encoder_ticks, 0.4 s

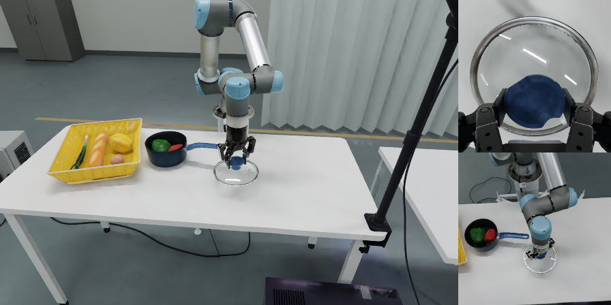R joints 138 -118 -90 -63 90 168, 533 389 89, 0 0 -100, -86 50 0, 62. Camera 1254 875 720, -67 -48 -56, -58 81 0
3617,704,1029,1336,3069,3964,62

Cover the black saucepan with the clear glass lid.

3617,708,1032,1333,3069,3964,21
